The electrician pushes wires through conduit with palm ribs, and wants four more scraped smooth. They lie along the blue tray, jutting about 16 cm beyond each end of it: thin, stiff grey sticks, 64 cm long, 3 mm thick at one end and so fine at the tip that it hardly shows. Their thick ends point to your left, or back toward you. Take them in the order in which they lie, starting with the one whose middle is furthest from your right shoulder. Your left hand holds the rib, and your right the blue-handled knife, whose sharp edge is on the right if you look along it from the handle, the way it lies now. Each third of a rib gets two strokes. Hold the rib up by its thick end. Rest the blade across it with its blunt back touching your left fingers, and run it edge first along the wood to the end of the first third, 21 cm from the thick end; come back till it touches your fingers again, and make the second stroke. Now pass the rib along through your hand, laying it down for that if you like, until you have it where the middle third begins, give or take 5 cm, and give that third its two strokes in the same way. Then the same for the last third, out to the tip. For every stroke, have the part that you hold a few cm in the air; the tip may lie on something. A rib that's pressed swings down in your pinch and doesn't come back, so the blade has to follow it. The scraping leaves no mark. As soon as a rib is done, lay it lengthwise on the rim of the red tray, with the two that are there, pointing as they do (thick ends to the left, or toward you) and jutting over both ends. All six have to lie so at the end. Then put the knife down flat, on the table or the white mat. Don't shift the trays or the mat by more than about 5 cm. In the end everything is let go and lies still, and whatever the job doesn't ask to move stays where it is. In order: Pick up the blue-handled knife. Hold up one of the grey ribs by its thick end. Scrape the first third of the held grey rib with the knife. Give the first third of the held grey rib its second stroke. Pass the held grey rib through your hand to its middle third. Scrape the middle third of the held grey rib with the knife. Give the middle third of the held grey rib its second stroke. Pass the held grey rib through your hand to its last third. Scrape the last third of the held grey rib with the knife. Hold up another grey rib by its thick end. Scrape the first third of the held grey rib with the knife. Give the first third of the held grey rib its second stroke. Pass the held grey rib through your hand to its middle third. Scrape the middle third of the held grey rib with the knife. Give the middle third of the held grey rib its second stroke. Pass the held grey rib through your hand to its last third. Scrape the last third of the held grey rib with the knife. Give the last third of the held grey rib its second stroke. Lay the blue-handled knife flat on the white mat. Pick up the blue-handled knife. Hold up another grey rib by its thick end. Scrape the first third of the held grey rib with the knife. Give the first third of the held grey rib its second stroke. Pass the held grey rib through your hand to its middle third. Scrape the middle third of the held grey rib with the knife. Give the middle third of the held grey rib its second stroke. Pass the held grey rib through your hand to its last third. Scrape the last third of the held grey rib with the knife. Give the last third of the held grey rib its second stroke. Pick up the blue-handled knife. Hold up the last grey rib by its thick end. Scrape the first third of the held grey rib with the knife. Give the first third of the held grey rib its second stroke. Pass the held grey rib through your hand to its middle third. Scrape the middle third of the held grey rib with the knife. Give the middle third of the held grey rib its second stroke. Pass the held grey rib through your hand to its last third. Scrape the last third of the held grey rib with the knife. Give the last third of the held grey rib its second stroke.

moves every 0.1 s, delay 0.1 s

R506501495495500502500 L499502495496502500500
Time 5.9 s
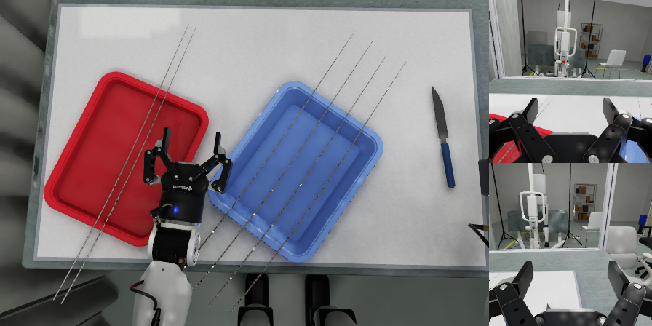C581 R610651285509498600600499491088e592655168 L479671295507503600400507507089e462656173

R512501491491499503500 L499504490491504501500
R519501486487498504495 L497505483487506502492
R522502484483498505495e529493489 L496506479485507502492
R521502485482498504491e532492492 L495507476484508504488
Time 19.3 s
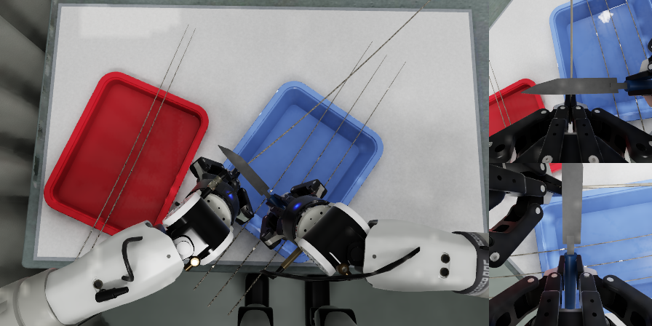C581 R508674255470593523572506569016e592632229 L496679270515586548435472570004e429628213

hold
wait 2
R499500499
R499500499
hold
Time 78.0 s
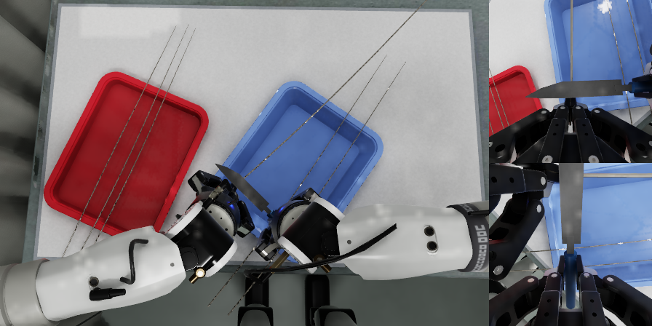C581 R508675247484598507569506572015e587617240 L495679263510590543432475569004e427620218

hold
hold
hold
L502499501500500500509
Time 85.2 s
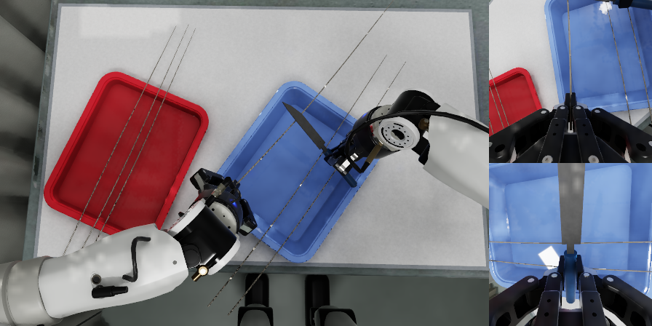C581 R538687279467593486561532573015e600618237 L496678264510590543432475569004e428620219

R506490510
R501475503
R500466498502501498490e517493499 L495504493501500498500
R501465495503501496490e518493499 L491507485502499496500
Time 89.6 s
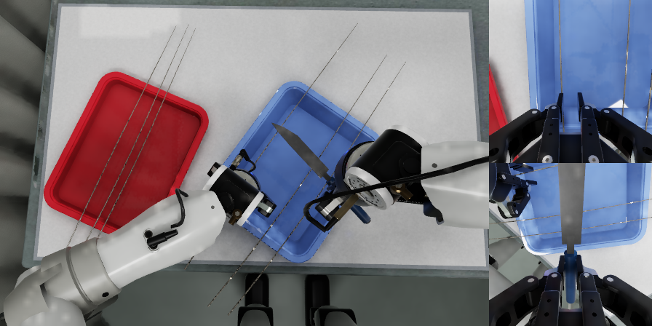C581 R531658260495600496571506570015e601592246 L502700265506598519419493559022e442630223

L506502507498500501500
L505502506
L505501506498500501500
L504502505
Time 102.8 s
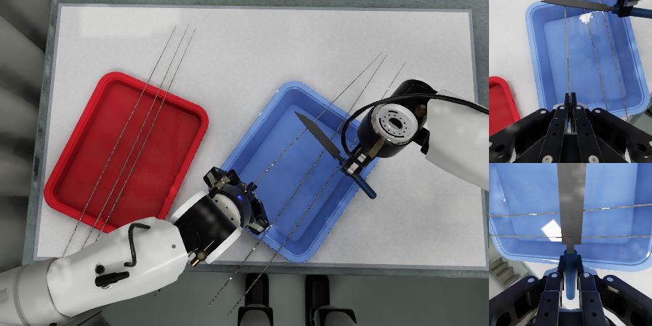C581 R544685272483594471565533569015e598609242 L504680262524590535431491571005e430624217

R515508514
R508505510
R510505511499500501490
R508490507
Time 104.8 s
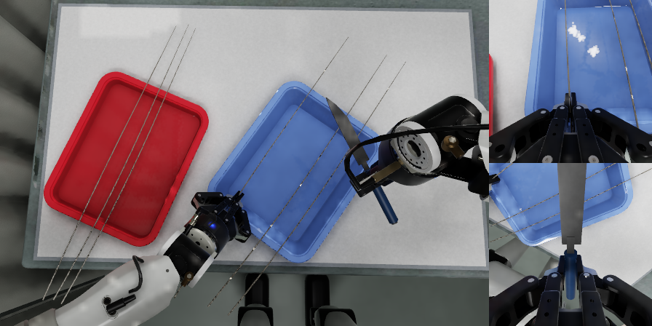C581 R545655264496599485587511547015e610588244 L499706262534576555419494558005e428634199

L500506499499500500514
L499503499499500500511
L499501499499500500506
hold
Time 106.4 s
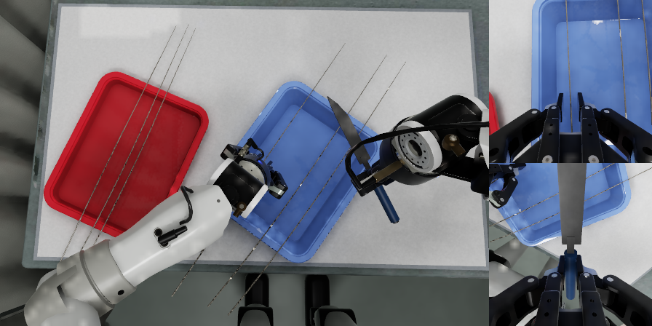C581 R545655265496599486587510547015e610586244 L511699279517592535420492559022e448633222

L519499523495500505500
L516499518496501504500
L510499511497501503500
L508500509498500502500
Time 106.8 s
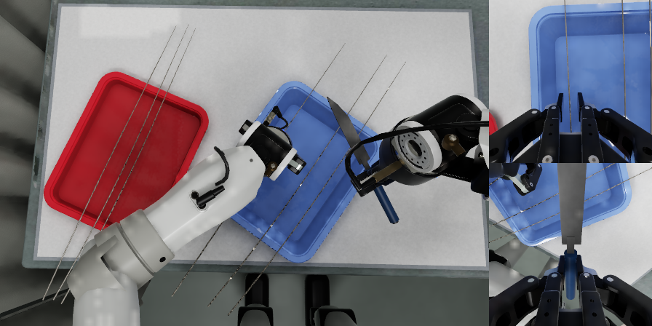C581 R545655264496599486587511547015e610586244 L517699286510596528420491560022e461630231

L507503508497500502500
L508503507497500502500
L507501506
L506501505499501502500
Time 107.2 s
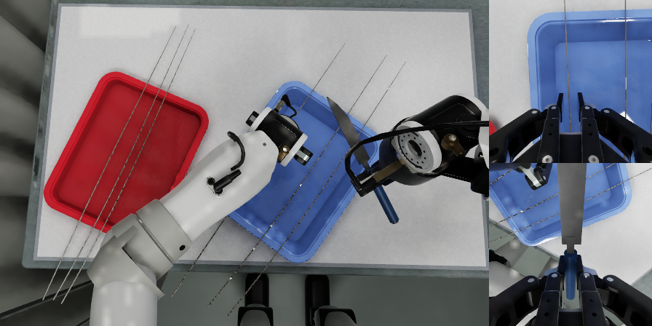C581 R545655264496599486587511547015e610586244 L519700289508597524420491560022e467628234

L505502505498501502500
L505501505
L504501505499500501500
L503500503
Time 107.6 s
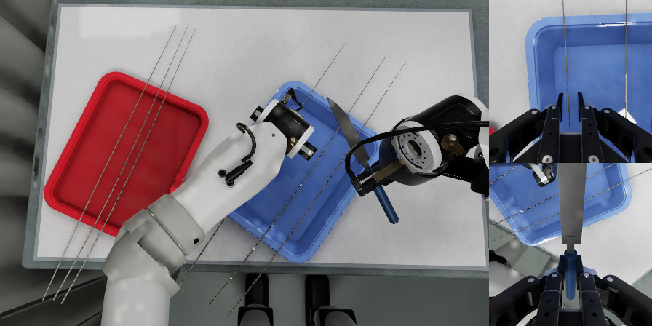C581 R545655264496599486587511547015e610586244 L520701291506597522421491560022e472627235

L503499501
hold
hold
R500500499 L500510501500498500500
R500501497500501500490 L499519502500496500500
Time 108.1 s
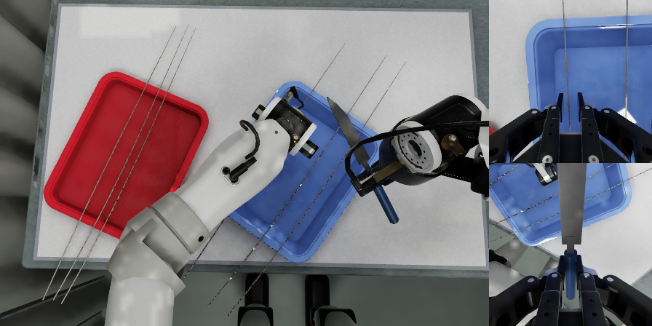C581 R545655264496599486587511547015e610586244 L521701292505597522421491560022e474627236

R501501496 L499520499500497500496
R501501495500502499490 L499516499500498500500
R501502496 L499509499500499501478
R501502496 L500503499500499501480
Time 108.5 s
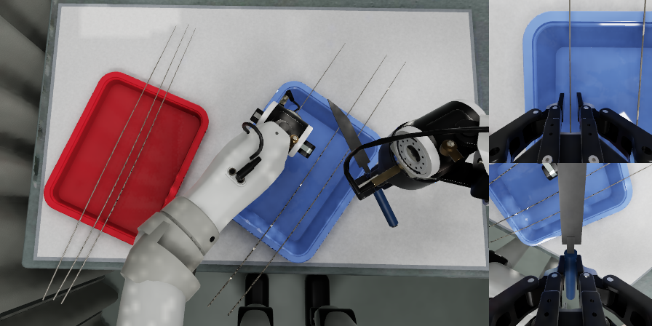C581 R545655263496599486588510546015e610586244 L520708293504597522418491557015e477628235

R501501497 L501488497500501500491
L500475496501503499500
L496468493503507497500
L494466490504510496500
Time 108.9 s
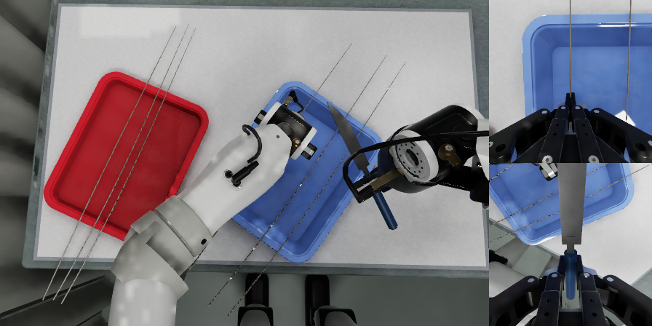C581 R545655262496599486588510546015e610586244 L521702291506597523420491560002e472628235

L494474490503509497499
L494476487503511496498
L495473482504514494499
Re499494501 L493474480504515493498
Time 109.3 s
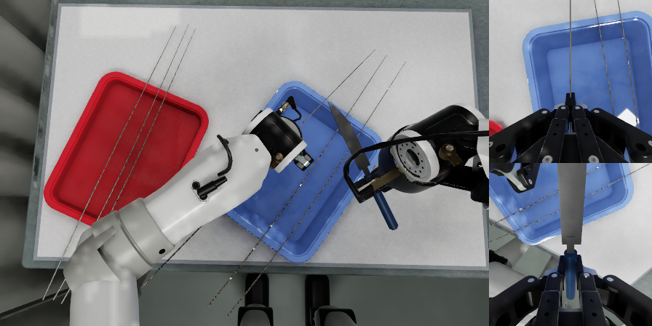C581 R545655262496599486588510546015e610586244 L521688285519595526433493574002e457626233

Re499494501 L493477480504515493498
L493479481504515493498
L493481480503515493498
R488508495 L494485484502512494499
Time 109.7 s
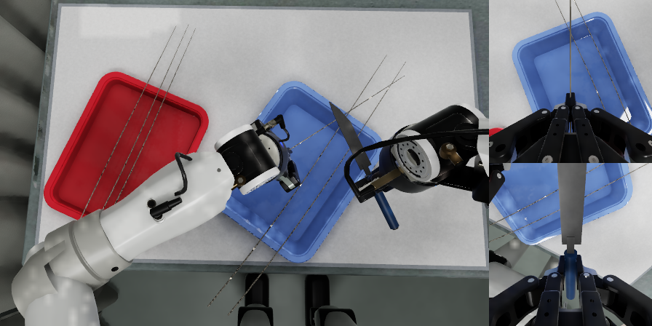C581 R545655262497599486589509545015e609586244 L519679276535591524451495587002e445624230

R477515489 L495488488501510495498
R472520485 L497494494501505497498
R474519487 L497498499
R478517489
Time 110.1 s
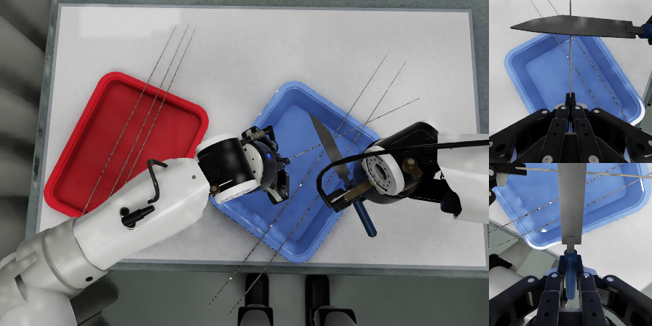C581 R536662258496599486589510545015e603590246 L519676273541589522459496591002e440622228

R483513491
R489509494
R491508496
R492508497e490499502
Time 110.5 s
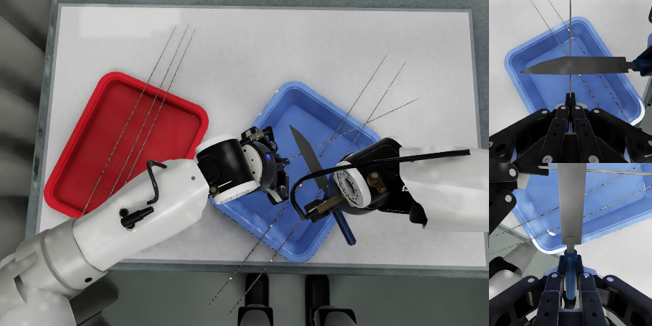C581 R530665256496599486588510546015e598594246 L518676273541589522459496591002e440622228

R493508496e490498502
R495505499
R496505499
R496506498
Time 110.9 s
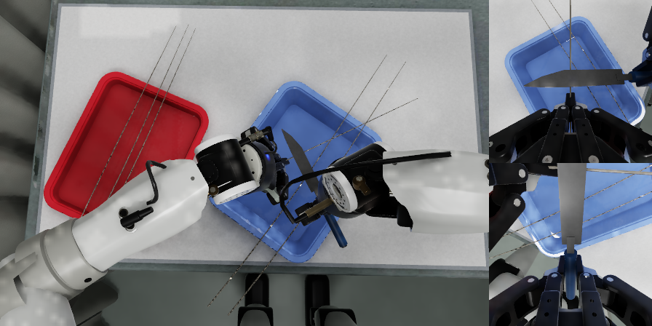C581 R528668255496599486588510546015e595594247 L518676273541588522459496591002e440622228

R496506497
R496506498
R497504499
R499502499e496494502
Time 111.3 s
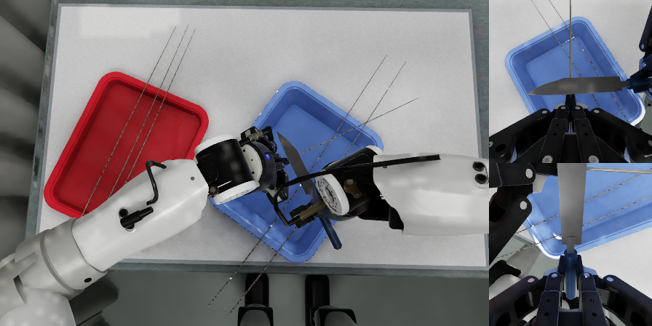C581 R526670254496599486588510546015e593596247 L518676273541588522459496591002e440622228

Re497493502
R501500502
hold
hold
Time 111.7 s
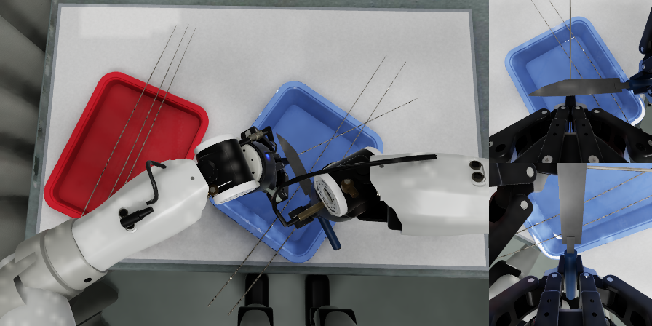C581 R526670253496599486588510546015e592595247 L518676273541588522459496591002e440622228

R501500500499500499490
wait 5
L502499501500500500509
L504498502
L504498502
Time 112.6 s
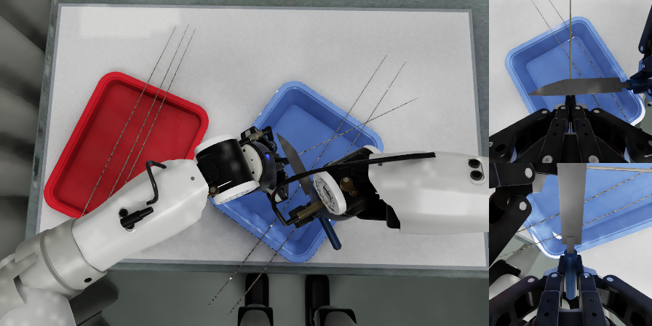C581 R526670254497599485589510545015e592594247 L519676273541589523458496591003e440622228

L503498501
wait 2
R499500500
R498500499
hold
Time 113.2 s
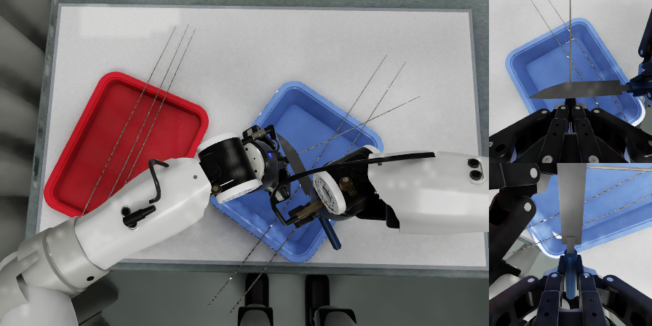C581 R526670253497599485589510545015e592594247 L519676273541589523458496591003e441622228

hold
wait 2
R507499503
R515498507
R527497513
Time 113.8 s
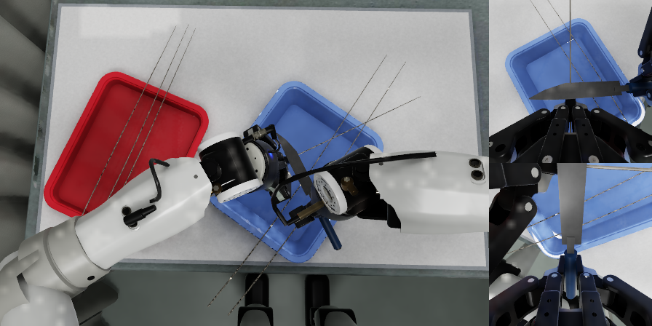C581 R528670254497599484588510546015e594593247 L519675273541588522459496591003e441622228

R534497516
R527498513
R527499513
R531500515
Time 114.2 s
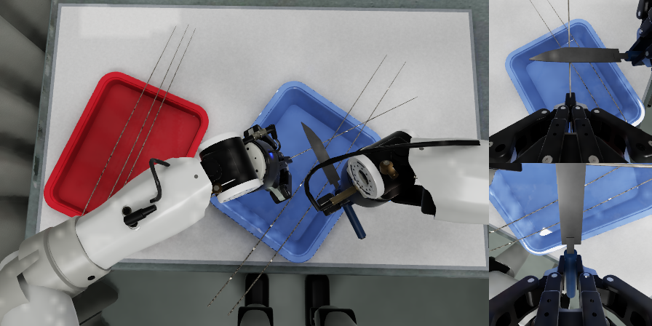C581 R537669258497599484588510546015e601591246 L519675273541588523459496591003e441622228

R536500518
R536500517499501499490
R536501517
R536502517
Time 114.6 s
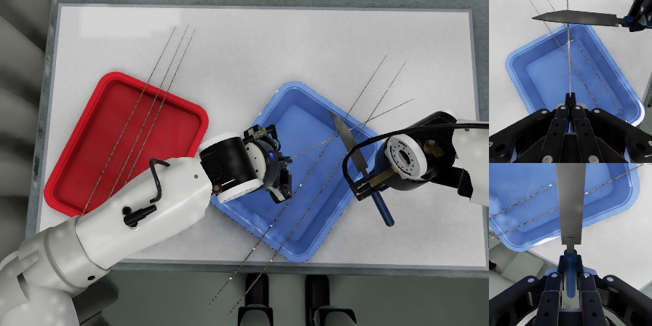C581 R550669264497599483588511546015e609589244 L519675273541588523459496591003e441622228

R525501511
R525502512500501501490
R530503514
R537504516
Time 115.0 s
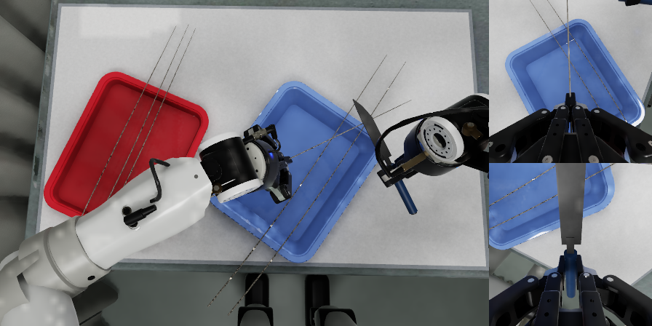C581 R561670269496598483588512547015e615588241 L519675273541588523459496591003e441622228

R524503510
R525504510500501500490e511506493
R530505513499500501490e513508492
R529505512
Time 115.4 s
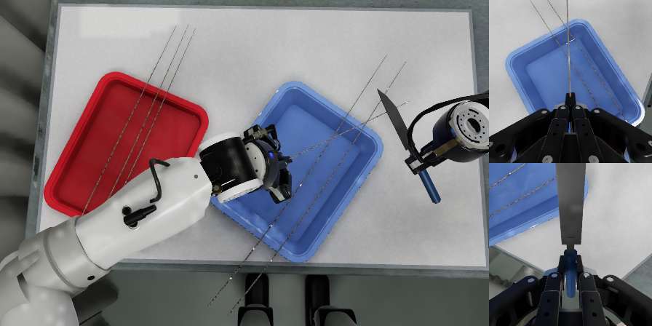C581 R572671274495598483587513547015e619588239 L519675273541588523459496591003e441622228

R523502510
R523501509
R505495501
R485490492
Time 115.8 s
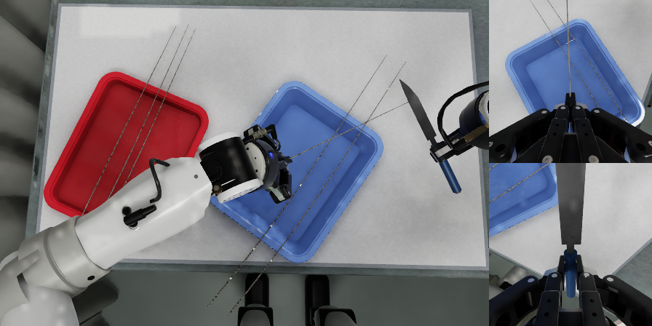C581 R580672277495598482588513545015e622589237 L519675273541588523459496591003e441622228

R471490488
R468494487
R466497486
R478498491e495506502
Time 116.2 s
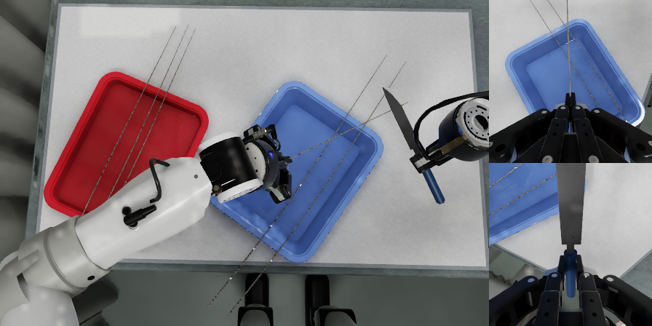C581 R570669272495598482588513545015e620589239 L519675273541588523459496591003e441622228

R477499491e494508502
R472502487
R466502484
R477501490
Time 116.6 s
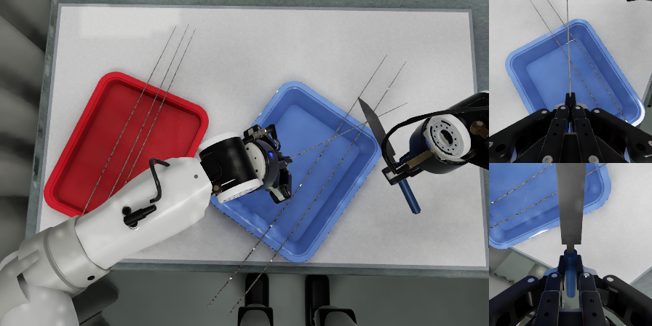C581 R557669267495598482588513545015e615591241 L519675273541588523459496591003e441622228

R477502490
R472503488
R465503484
R477502489
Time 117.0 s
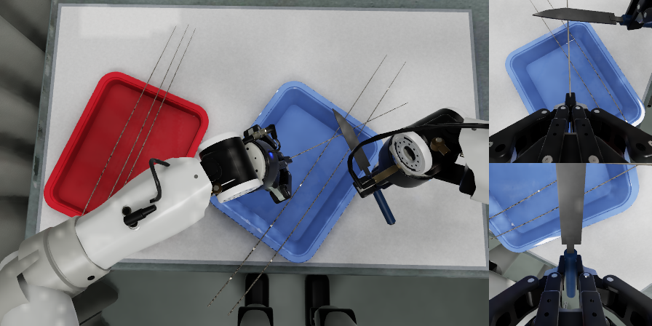C581 R546670262495598482588512545015e609594243 L519675273541588523459496591003e441622228

R477502489
R474503489
R472503487
R478502490e487510501
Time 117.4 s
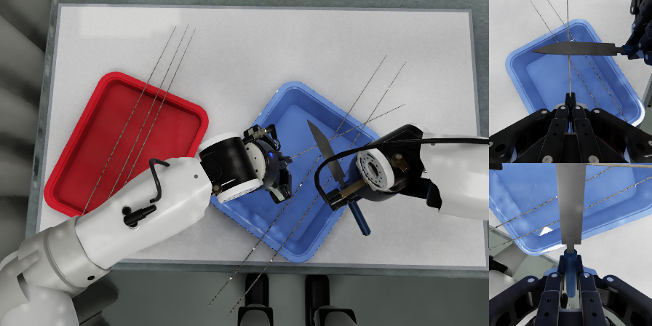C581 R538671259495598482588513545015e603596245 L519675273541588523459496591003e441622228

R486501494
R489502494
R490501496
R490501496
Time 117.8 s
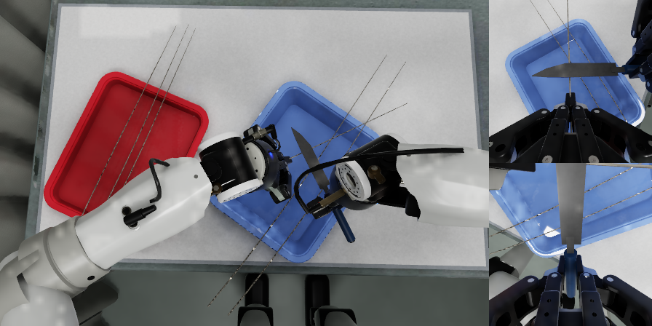C581 R532672256495598482588513546015e599599245 L519675273541588523458496591003e441622228

R492501497
R493501497
R493501498
R493500498
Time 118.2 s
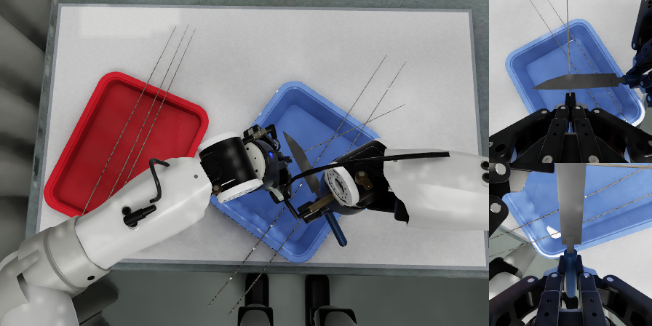C581 R529672254495598482588513546015e596599246 L519675273541588523458496591003e441622228

R494500497
R496500498
R498500499e499495501
Re500495501
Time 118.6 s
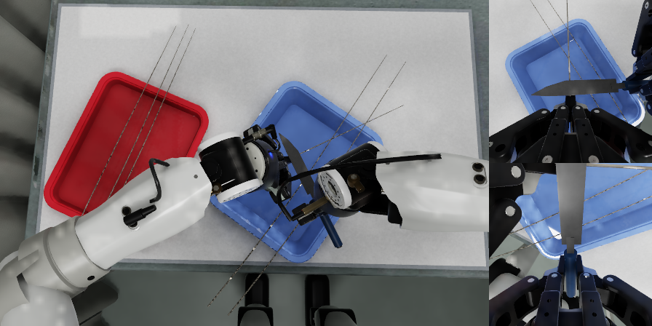C581 R527673254495598482588513545015e594600246 L519675273541589522458496591003e441622228

hold
hold
hold
R507501504498500505490
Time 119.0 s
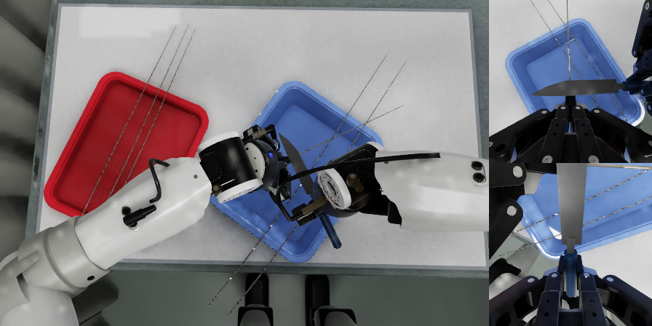C581 R527672254495598482588513546015e596599246 L519675273541589522458496591003e441622228

R514502507496499509490
R527506512496501508490
R533508515496501506490
R527506512498501503490
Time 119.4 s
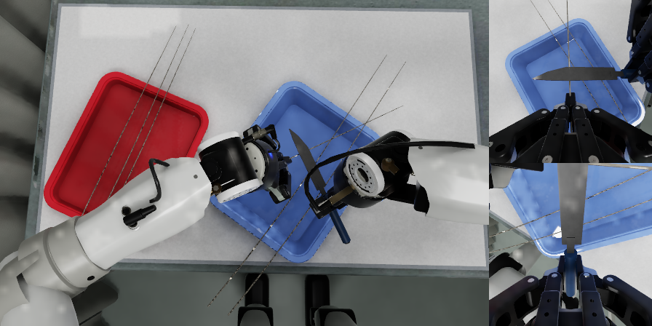C581 R535673257484596476584526547015e604600243 L519675273541588523458496591003e441622228

R527508512498501502490
R530510513498501504490
R535512515498502503490
R534513515498501503490
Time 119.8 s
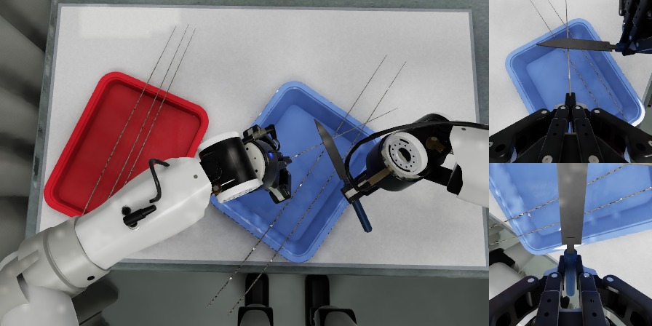C581 R544676261479594474583531547015e611601241 L519675273541588523458496591003e441622228

R534514515498501503490
R536515514498501502490
R524509509
R523510509499502501490e506510494
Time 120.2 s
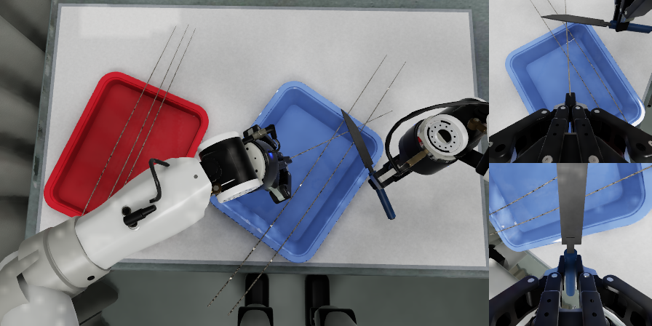C581 R556680266475593472581536546015e616603238 L519675273541588523458496591003e441622228

R527513512498501502490e505512493
R534516513498502502490
R521510508
R521510508499501501490
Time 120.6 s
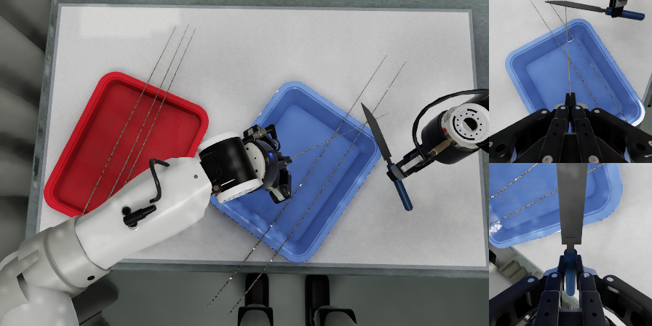C581 R567685271472591470580539545015e616607236 L519675273541588523458496591003e441622228

R527513512
R524513511499501501490
R518509508
R518508509
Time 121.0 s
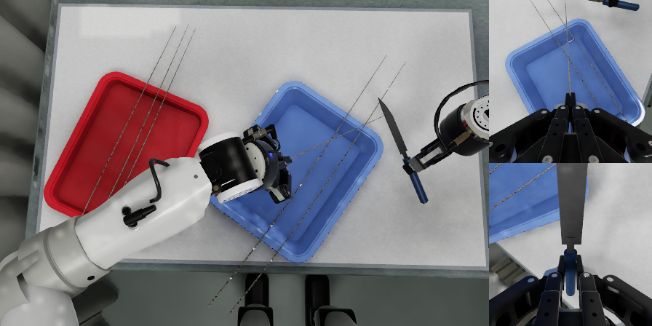C581 R575689274471590469579541545015e615609236 L519675273541588523458496591003e441622228

R516492504500501497490
R512476498501500495490
R523478495503498489490 L487502504502497498500
R535490492504498483490 L475503507504494495500
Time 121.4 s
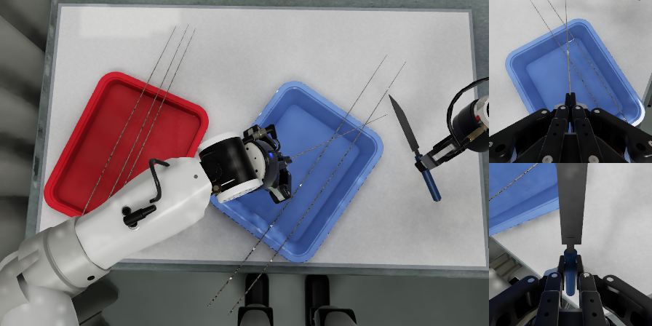C581 R581686274476592469581536546015e618607235 L519675274542588523458496591003e440622227

R531503491504498484490 L464507509505492495500
R525511493503499487490e509502494 L462508509505492495500
R522515493502499488490e504507494 L461508508504491496500
R513510494501500494490 L474506504502494498500
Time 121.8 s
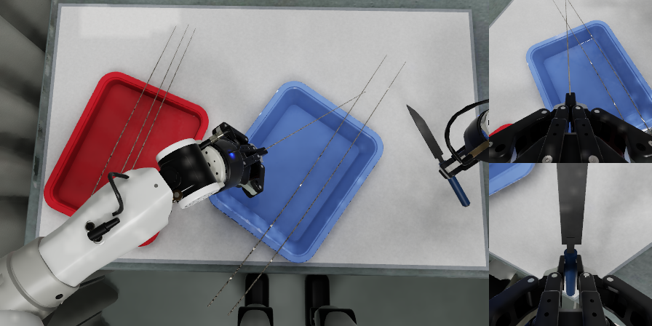C581 R593689271500596473585514551015e623604233 L506677279546581536447493585003e430622220

R511513495501500495490 L475506505502495499500
R514519496502500493490 L469506508504493498500
R515524494501500492490 L460508510504491499500
R509515496500500495490 L473507505502494499500
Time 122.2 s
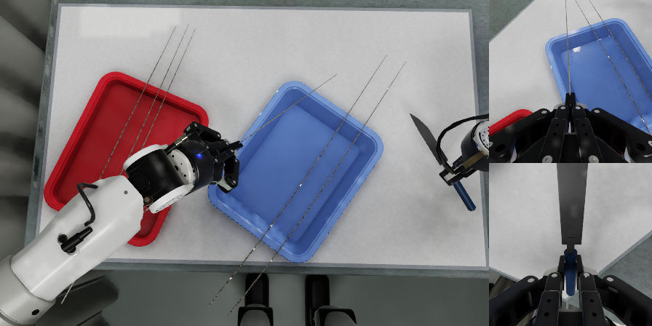C581 R597697269509597475586505551015e622607232 L495679283545578544440490579003e425621214

R506514497500500497490 L473507506502494499500
R506517499501500497490 L468508508503493499500
R506521496501500497490 L460509509504492500500
R504514497 L473507505502495500500
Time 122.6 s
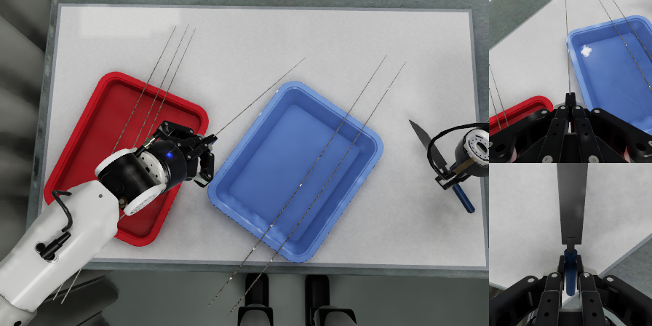C581 R599702268512596476586502552015e620610232 L485680286543575550434489574003e421620210

R503511498 L473508505501494501500
R503511500 L469508508503493500500
R502513499500501499490 L462510509503492501500e495502488
R502509499 L473508505501494501500e497503491
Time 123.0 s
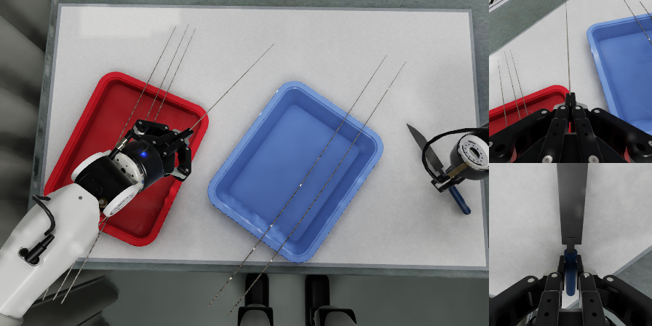C581 R600707268513596476586501552015e618613232 L474683290539573557427486567003e419619207

R501506499 L475509504501494500500
R501506499 L469509507503493500500
R501507499 L461511508503492501500
R502505499 L473509505501494501500
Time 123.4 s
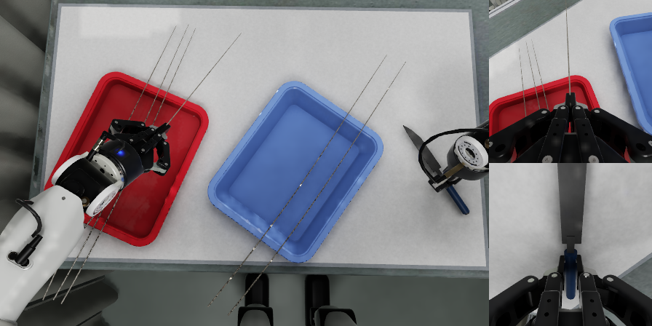C581 R600710268513596477586501551015e616615232 L461687294532570564421483559003e418620204

R502503498500500499514 L474510505501494502500
R502503498500500499514 L470511508502493501500
R501502498500500499511 L465514508502493501500
L477510505501495501500
